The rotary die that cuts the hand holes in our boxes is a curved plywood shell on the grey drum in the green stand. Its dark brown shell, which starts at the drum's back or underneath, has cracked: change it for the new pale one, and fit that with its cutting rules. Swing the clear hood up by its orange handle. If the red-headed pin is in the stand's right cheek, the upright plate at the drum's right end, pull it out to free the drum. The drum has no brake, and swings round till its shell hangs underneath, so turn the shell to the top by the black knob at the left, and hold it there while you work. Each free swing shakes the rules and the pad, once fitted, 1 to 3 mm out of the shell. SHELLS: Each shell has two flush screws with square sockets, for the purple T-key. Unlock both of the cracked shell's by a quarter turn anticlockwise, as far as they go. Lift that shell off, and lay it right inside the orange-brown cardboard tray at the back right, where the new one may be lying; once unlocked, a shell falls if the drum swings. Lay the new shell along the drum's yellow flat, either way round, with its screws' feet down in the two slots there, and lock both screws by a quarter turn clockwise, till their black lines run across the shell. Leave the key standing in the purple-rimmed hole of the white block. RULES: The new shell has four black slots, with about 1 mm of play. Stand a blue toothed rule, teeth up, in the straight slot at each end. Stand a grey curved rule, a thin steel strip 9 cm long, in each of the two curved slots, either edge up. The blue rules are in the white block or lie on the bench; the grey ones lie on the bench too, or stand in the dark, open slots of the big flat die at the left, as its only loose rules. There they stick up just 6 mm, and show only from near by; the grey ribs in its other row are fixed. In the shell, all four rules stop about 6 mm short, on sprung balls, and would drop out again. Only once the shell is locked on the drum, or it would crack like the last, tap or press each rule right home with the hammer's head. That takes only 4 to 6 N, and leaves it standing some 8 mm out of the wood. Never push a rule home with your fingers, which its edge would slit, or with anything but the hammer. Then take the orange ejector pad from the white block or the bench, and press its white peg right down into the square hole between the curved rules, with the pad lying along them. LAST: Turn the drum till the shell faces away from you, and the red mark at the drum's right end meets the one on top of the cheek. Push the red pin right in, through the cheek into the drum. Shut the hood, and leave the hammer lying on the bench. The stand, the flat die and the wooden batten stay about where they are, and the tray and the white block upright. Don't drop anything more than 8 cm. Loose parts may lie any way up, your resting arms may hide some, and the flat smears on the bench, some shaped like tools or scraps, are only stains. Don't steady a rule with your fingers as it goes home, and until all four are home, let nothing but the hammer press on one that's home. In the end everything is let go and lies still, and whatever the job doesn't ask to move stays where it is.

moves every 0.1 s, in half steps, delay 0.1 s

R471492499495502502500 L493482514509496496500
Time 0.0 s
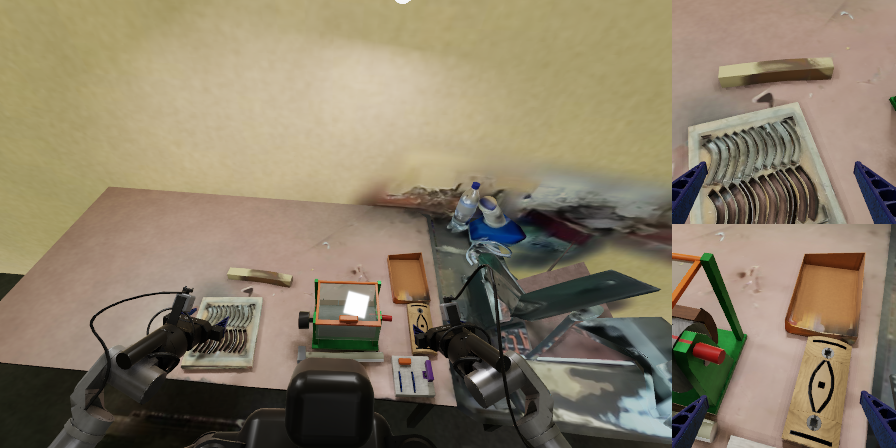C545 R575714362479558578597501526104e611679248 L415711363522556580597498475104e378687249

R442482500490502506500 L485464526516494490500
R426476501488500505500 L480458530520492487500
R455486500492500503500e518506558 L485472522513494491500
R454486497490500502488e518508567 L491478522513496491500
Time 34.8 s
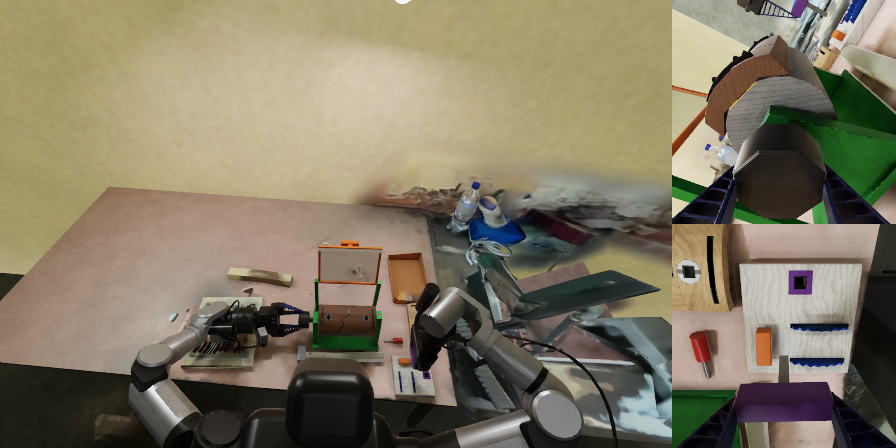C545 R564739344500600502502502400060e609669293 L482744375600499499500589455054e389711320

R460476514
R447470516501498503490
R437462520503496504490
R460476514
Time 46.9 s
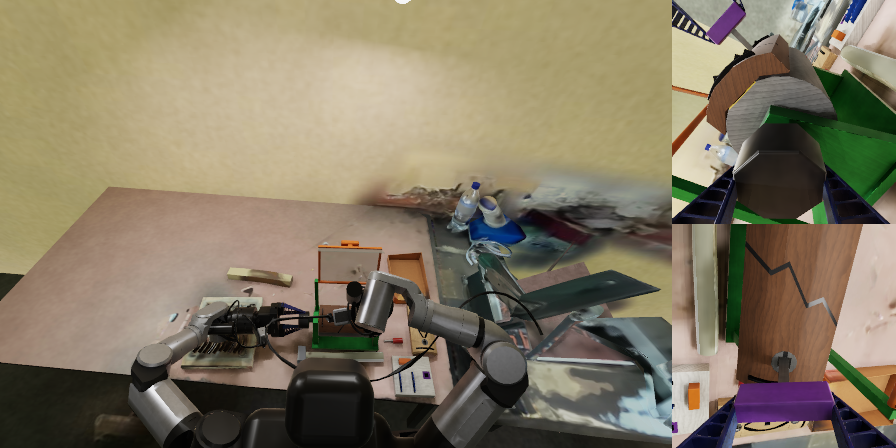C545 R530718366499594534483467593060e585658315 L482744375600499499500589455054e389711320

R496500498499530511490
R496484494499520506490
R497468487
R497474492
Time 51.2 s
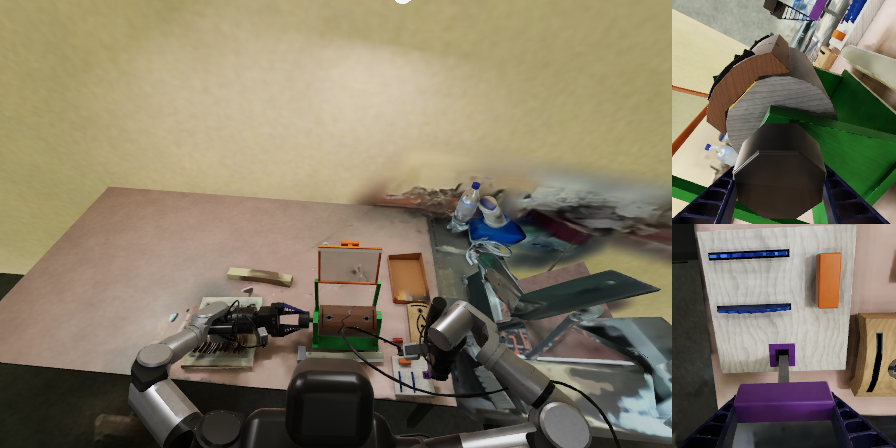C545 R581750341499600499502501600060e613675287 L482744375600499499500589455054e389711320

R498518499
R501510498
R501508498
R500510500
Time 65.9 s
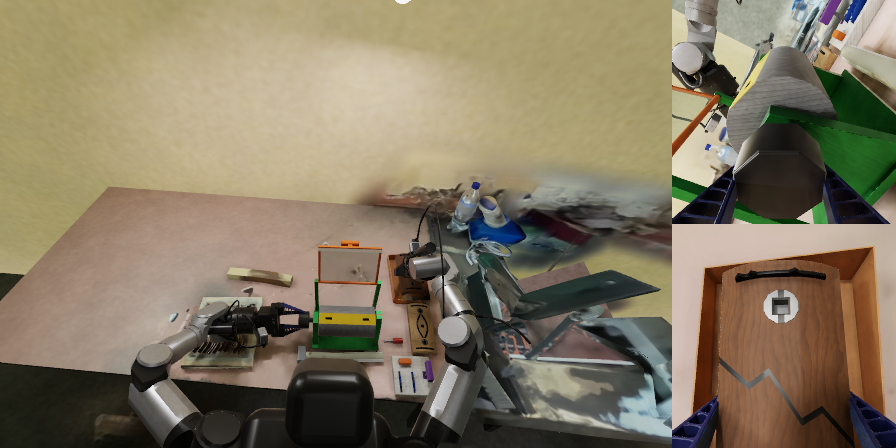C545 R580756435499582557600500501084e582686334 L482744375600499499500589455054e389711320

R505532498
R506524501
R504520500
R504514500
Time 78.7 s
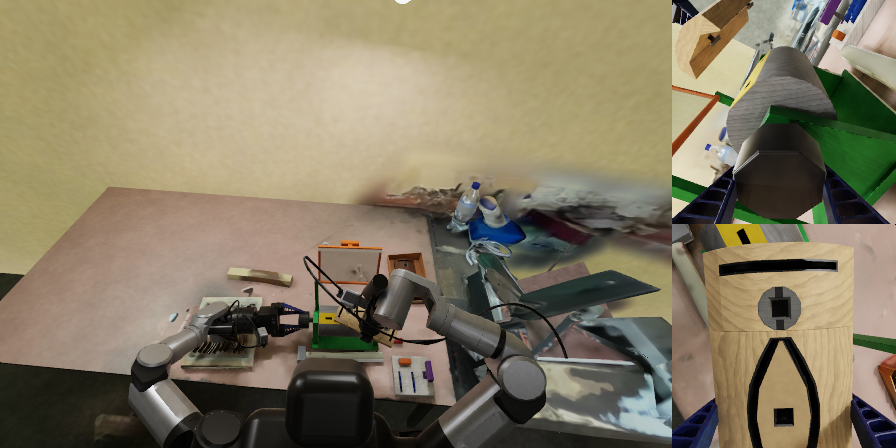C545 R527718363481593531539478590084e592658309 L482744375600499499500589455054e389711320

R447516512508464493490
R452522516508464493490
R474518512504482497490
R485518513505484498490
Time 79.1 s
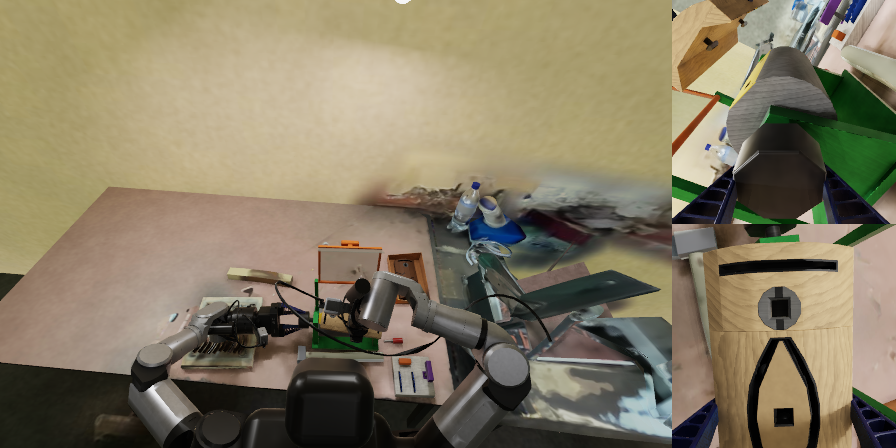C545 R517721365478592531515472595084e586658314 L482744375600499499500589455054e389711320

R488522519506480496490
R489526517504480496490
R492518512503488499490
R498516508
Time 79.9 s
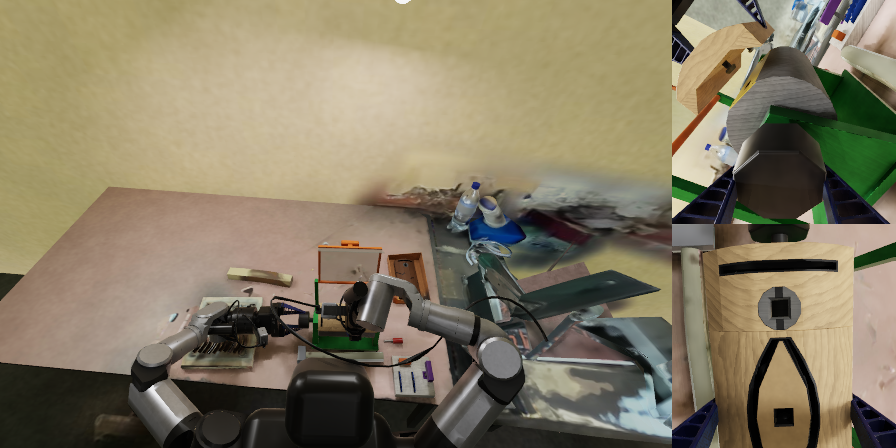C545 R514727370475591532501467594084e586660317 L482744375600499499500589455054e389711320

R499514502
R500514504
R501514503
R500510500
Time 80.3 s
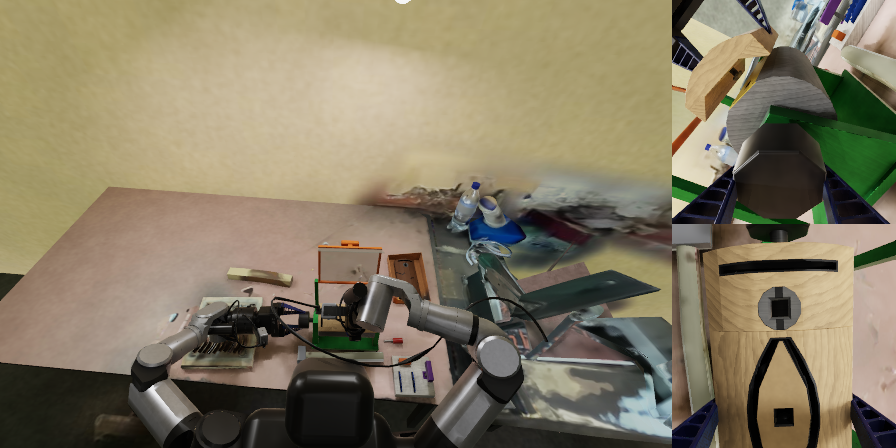C545 R514729370475591532501467594084e586661318 L482744375600499499500589455054e389711320

R498504499
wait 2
R499506502
R500512504
R500512504
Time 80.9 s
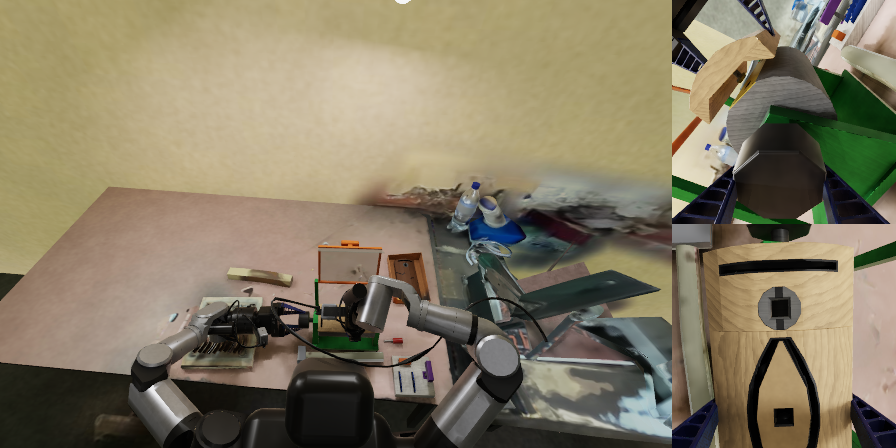C545 R514730371475591532501467594084e586661318 L482744375600499499500589455054e389711320

R499512502
R497508501
R497508501
R497506501
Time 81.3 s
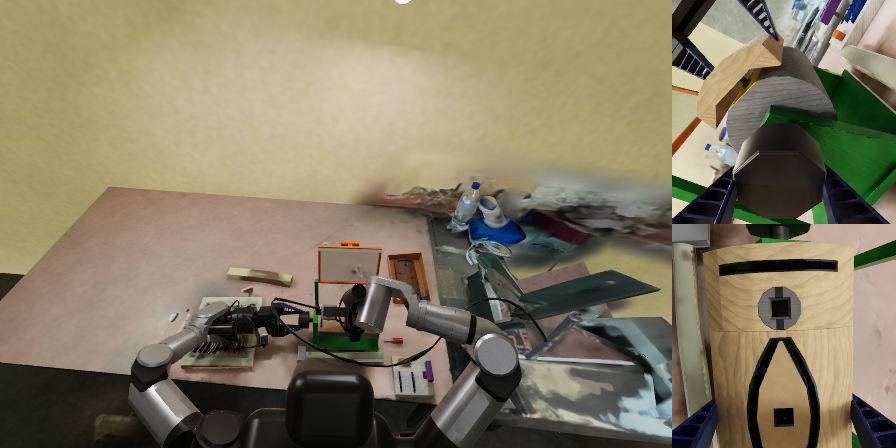C545 R514732371475591532501467594084e586662319 L482744375600499499500589455054e389711320

R500506500
R500506500
R502506501
R503506499
R504506500
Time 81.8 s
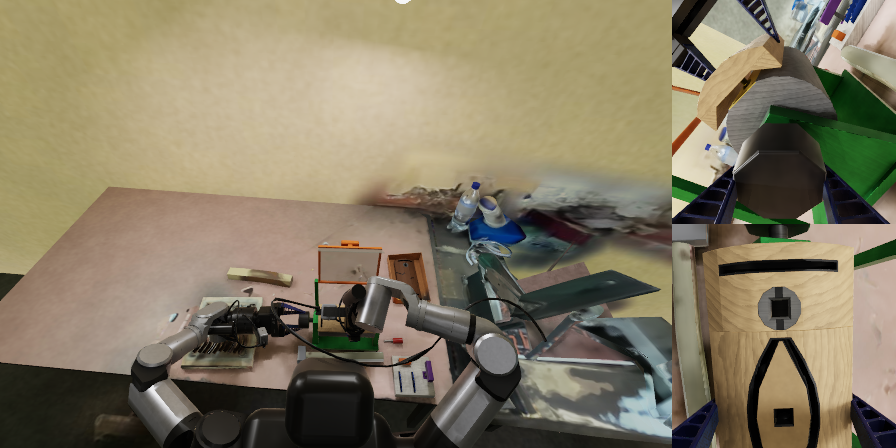C545 R514732371475591532501467594084e586662319 L482744375600499499500589455054e389711320

R504504500
R502504501
R499506502
R497508501
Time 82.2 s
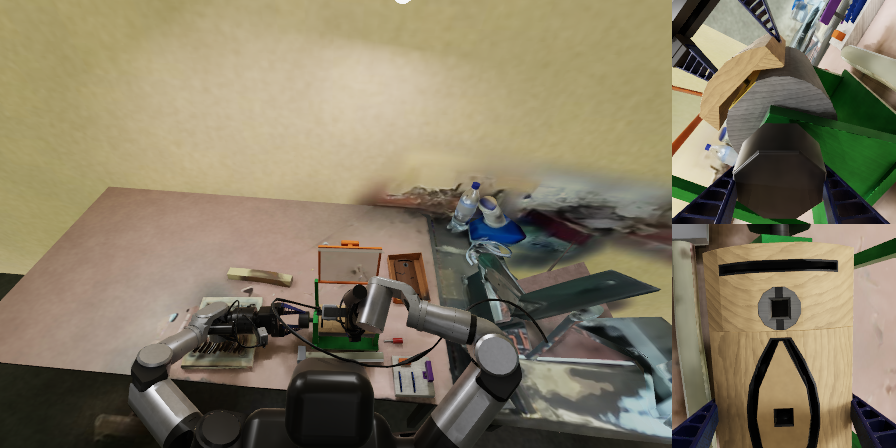C545 R514732371475591532501467594084e586662319 L482744375600499499500589455054e389711320

R499510502
R499512502
R499510502
R500506500
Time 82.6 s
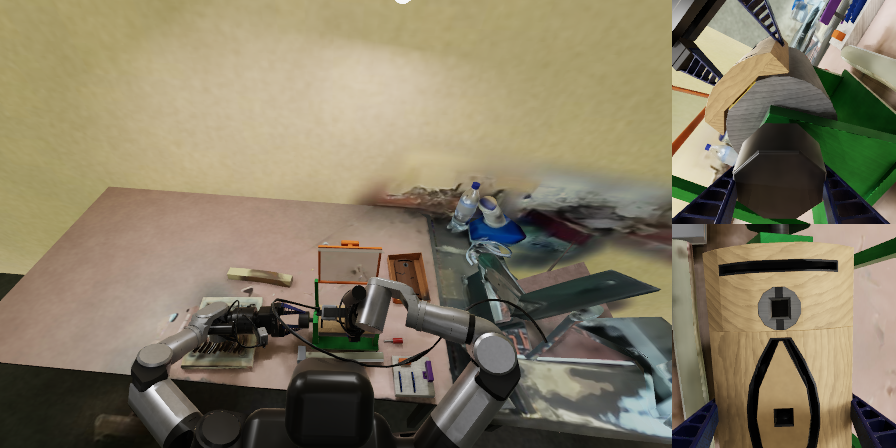C545 R514734372475591532501467594084e586662319 L482744375600499499500589455054e389711320

hold
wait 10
R500504500500500500516
R500504500500500500516
R501502498498500499513
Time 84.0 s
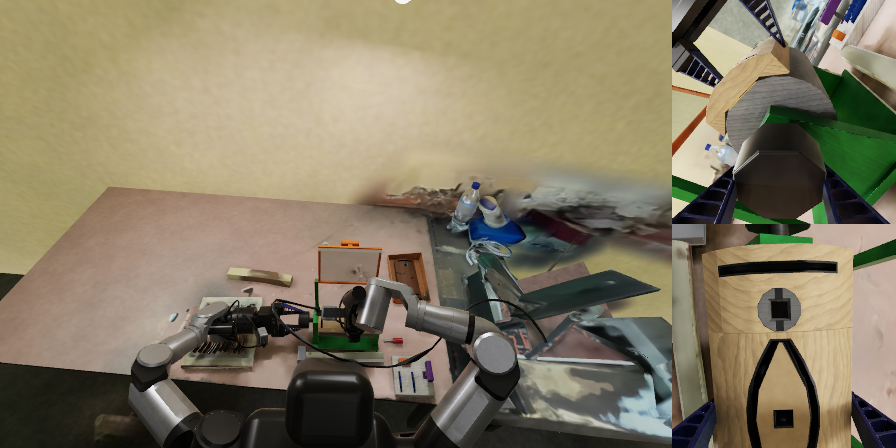C545 R514734372475591532501467594091e586663319 L482744375600499499500589455054e389711320

hold
hold
hold
hold
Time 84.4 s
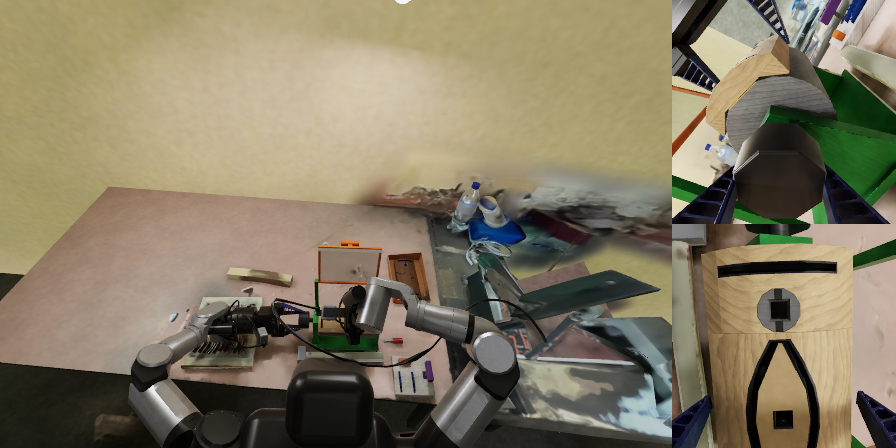C545 R514734372475591532501467594099e586662319 L482744375600499499500589455054e389711320

R501484494
R500464487
R498450486
R500450487
R501468494
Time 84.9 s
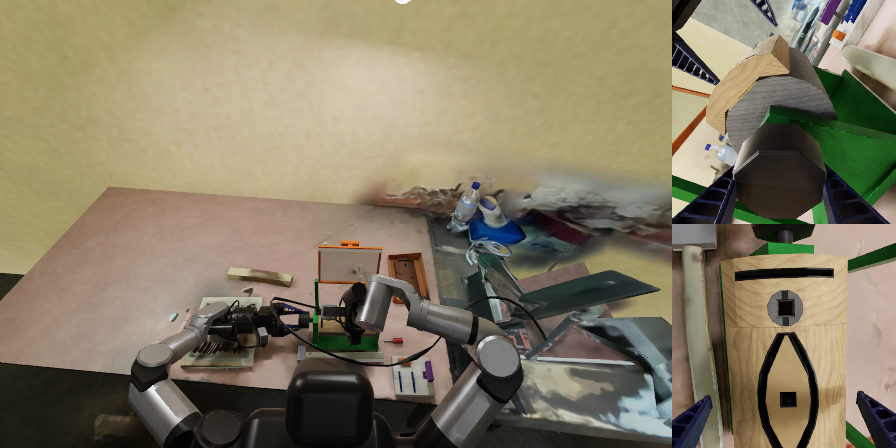C545 R514728369475592531501468595099e586661318 L482744375600499499500589455054e389711320

R500486500
hold
hold
R528496489498504495500
R556494477495508488500
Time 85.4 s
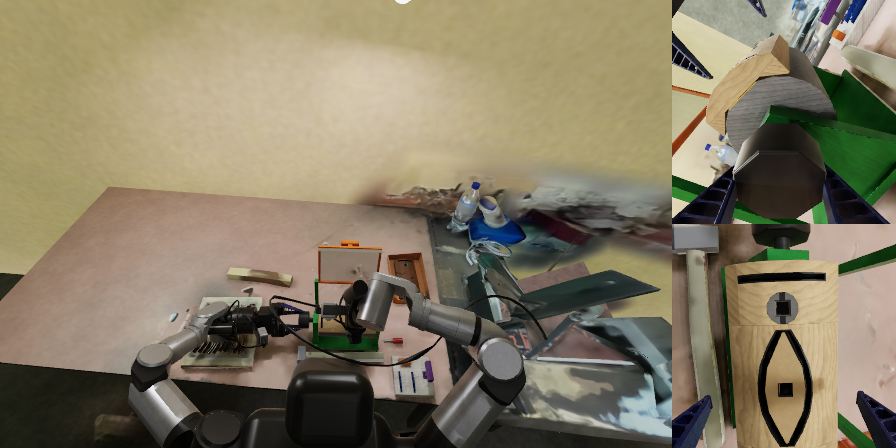C545 R514725369475592531501468595099e586660317 L482744375600499499500589455054e389711320

R566496475494508486500
R566498475494508486493
R567502473491510487493
R564502474492510489495
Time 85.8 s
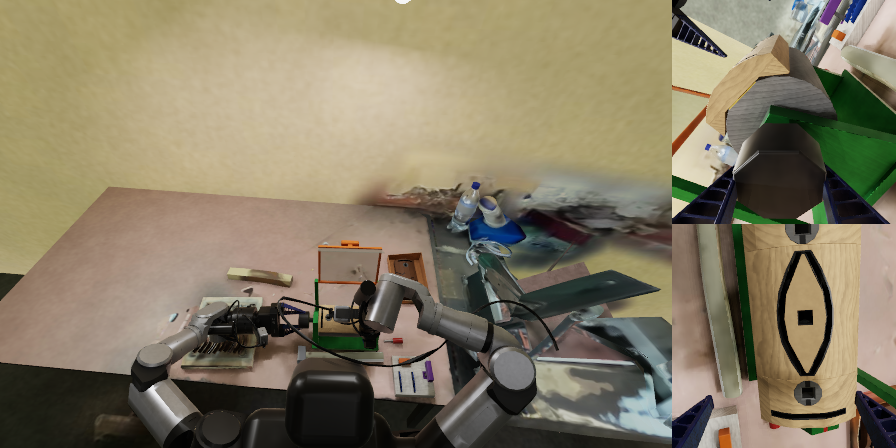C545 R528724363487595528504472596095e590659312 L482744375600499499500589455054e389711320

R565506477491506491495
R568510476491504491500
R566514475490506493500
R564518474489504495495
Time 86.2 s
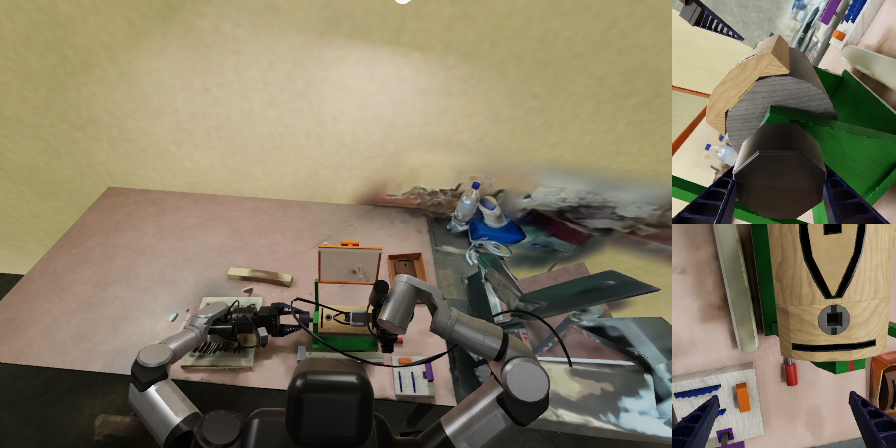C545 R542725358494597522507478597089e596661307 L482744375600499499500589455054e389711320

R564522474489502495495
R563524473489502495500
R561526472490500497495
R562530470489498499500
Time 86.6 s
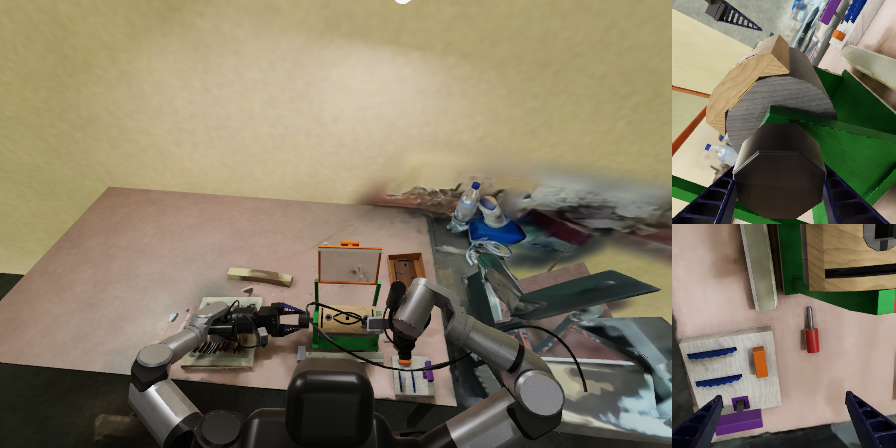C545 R555729353498599515507485599083e602665302 L482744375600499499500589455054e389711320

R559532471489498499500
R557534470489496499500
R557536470490496497500
R552536472490496497500
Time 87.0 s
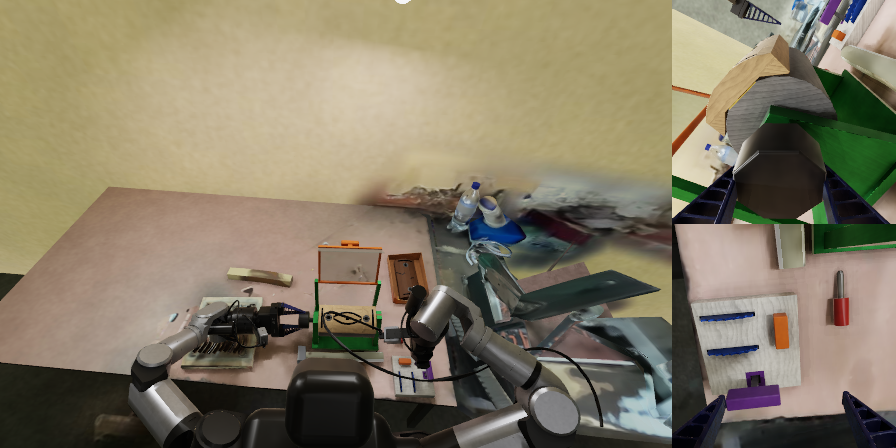C545 R567735347498600508504492600080e608669295 L482744375600499499500589455054e389711320

R531524482494498499500
R525520486494500499500
R527520487
R527520487496498498500
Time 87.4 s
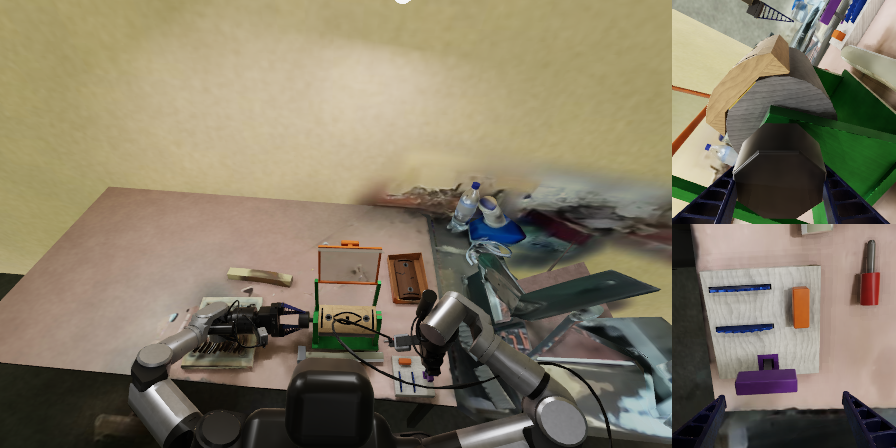C545 R574740344499600504503496600080e611672291 L482744375600499499500589455054e389711320

R519516489496498498500
R515514492
R513512493
R510510494498500499500
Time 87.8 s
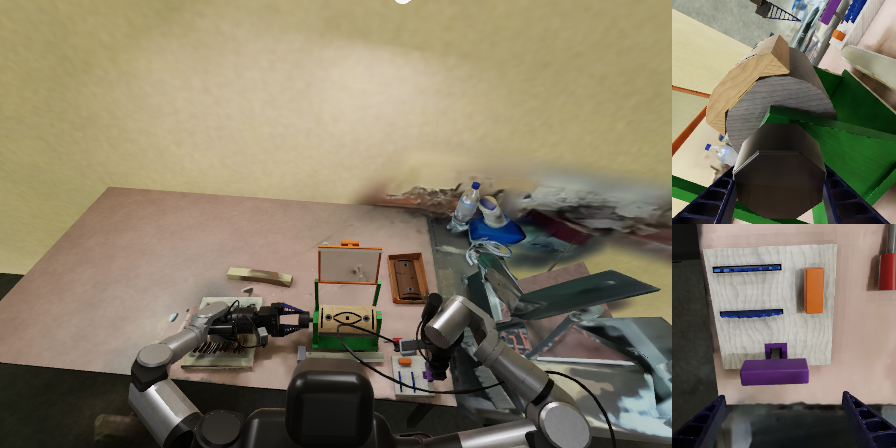C545 R578743342500600502502498600080e612674289 L482744375600499499500589455054e389711320

R509508496
R509508496498500499500
R510508494
R510508494497500501500
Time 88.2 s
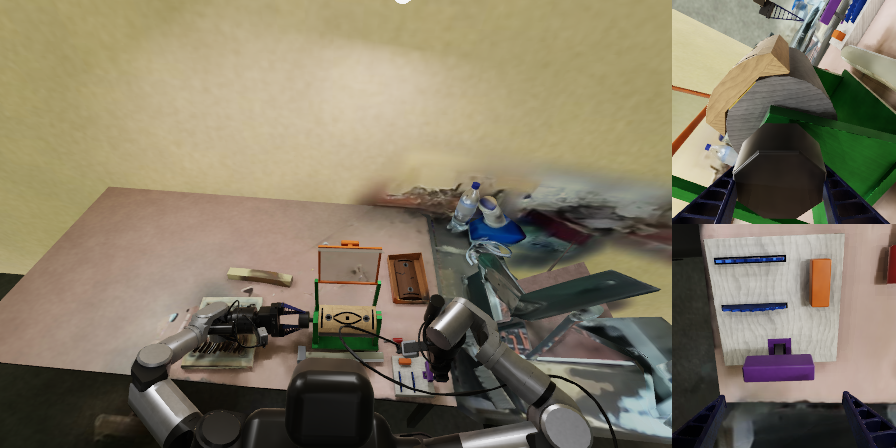C545 R579744341500600501502499600080e613674288 L482744375600499499500589455054e389711320

R506506496
hold
hold
hold
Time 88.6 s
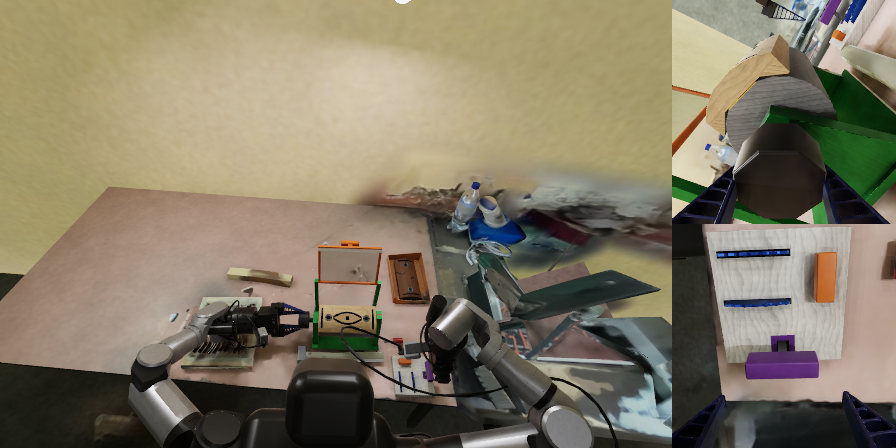C545 R581745340500600500502500600080e613675287 L482744375600499499500589455054e389711320

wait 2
R500520500
R500542500
R500546496
R500540496498502499500
R499532497
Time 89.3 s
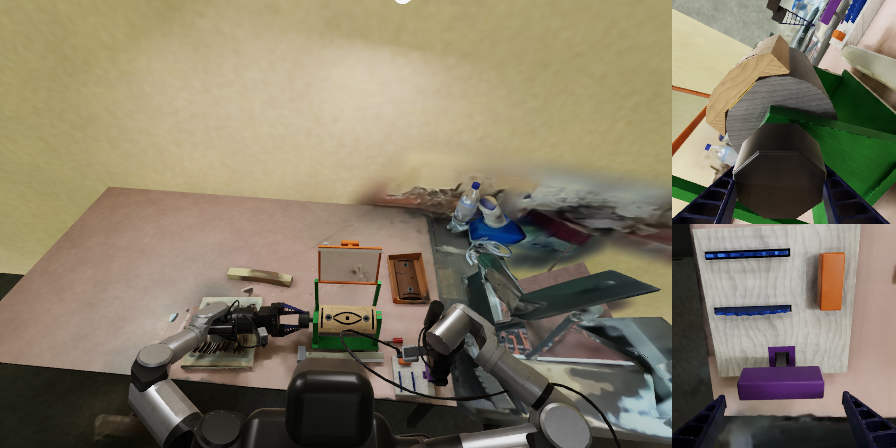C545 R581752340500600500502500600080e614676287 L482744375600499499500589455054e389711320

R499530497
R501516498
R499506497
R498500499500500500463
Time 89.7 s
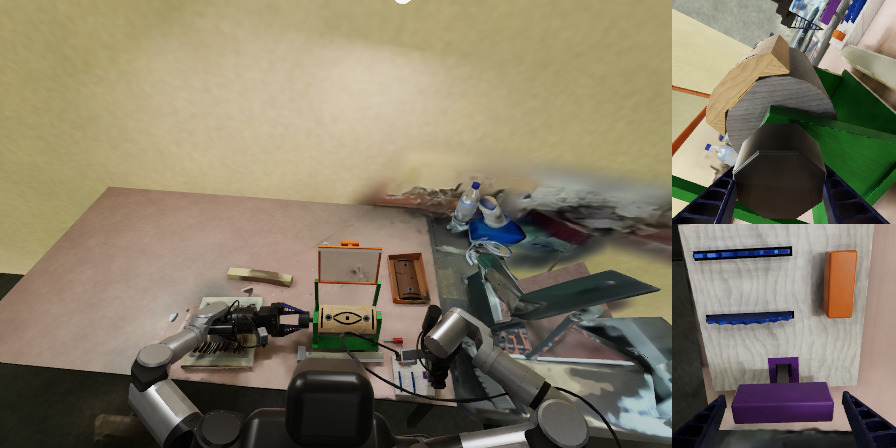C545 R581757340500600500503500600080e614676288 L482744375600499499500589455054e389711320

R500500500500500500463
R500500500500500500477
R500500500500500500484
R500500500500500500484
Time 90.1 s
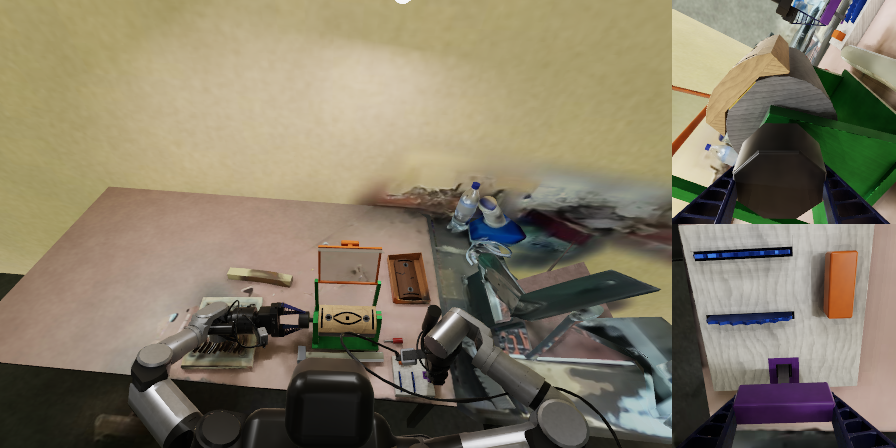C545 R581757340500600500503500600060e614676288 L482744375600499499500589455054e389711320

R500500500500500500484
R500482500
R500466500
R499456502
R499454502
R498472504
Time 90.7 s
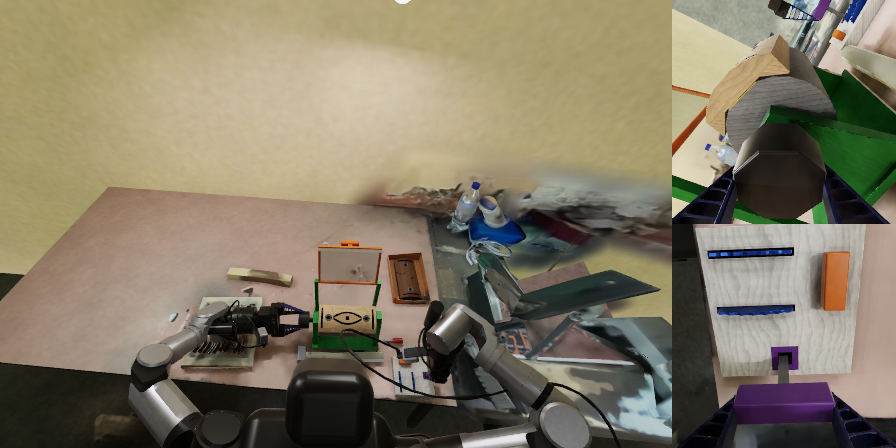C545 R581751340500600499503501600060e614675287 L482744375600499499500589455054e389711320

R500490504
hold
hold
R474462512510498498490
R451424523519498498490
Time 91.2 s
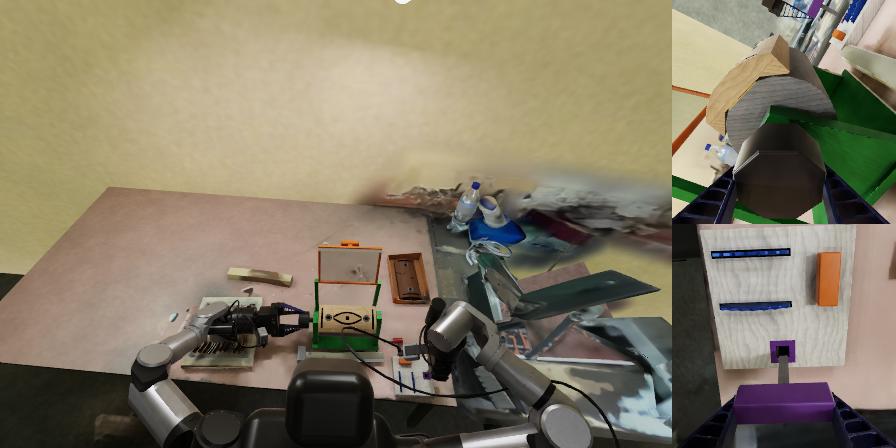C545 R580747340500600500503500600060e613674288 L482744375600499499500589455054e389711320

R430414532521498499490
R424422536516498499490
R418430540513498500490
R416434539513498500490
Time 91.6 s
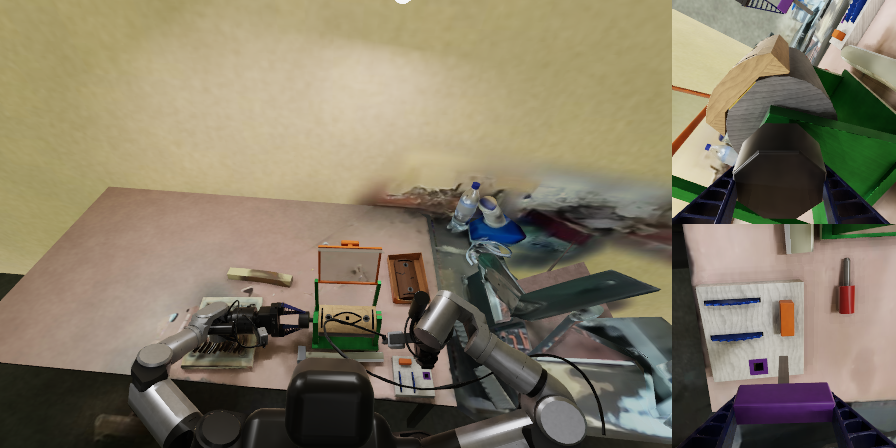C545 R566732346500599512503488599060e608669294 L482744375600499499500589455054e389711320

R416438539513498500490
R413438540513498500490
R412440541512500499490
R412440543511500501490
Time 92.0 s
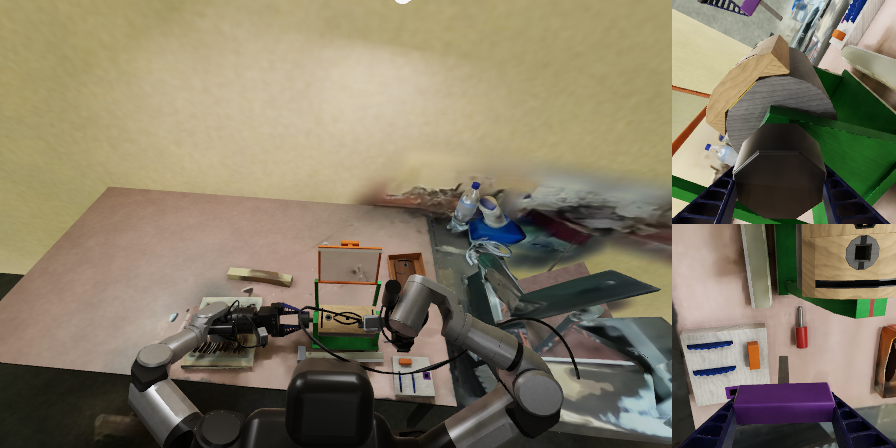C545 R549719354500598521502479598060e597661304 L482744375600499499500589455054e389711320

R427458535513500502490
R446478527511500501490e458472508
R461490521509498500490e467476504
R471492517507500499490
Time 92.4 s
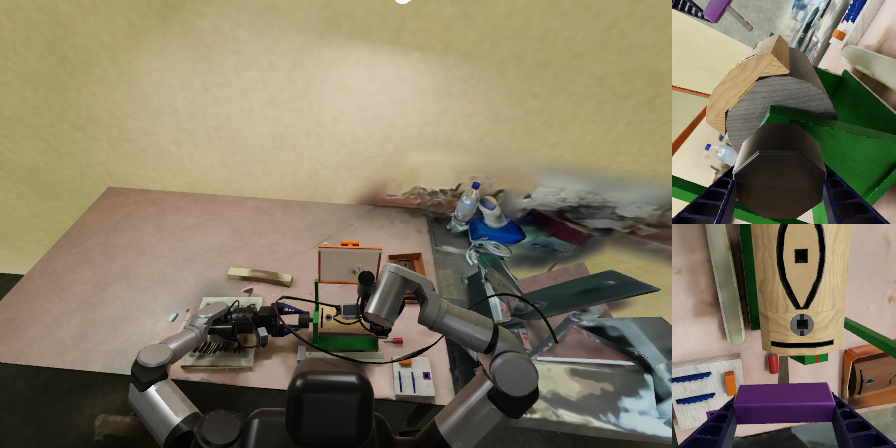C545 R535713361500596528502472596060e587655310 L482744375600499499500589455054e389711320

R476492513
R479494510504500500490
R487496507
R496504504
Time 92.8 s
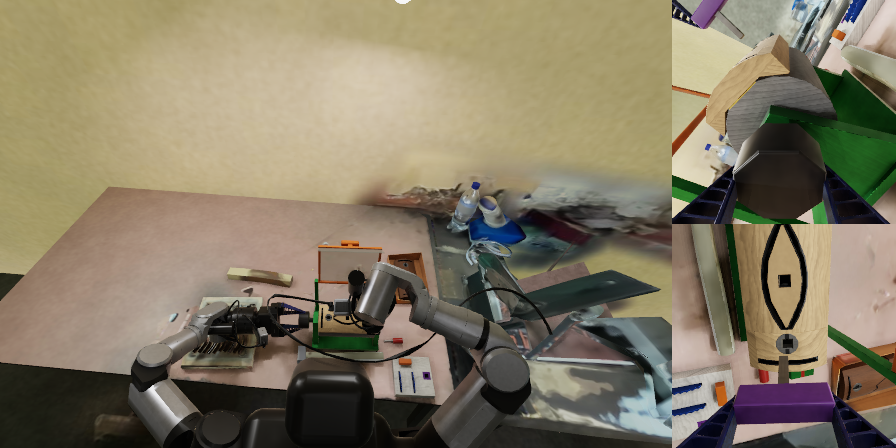C545 R531711364500595531502469595060e583653311 L482744375600499499500589455054e389711320

R498508504
R500512504
R500512504
R501512503e497496496
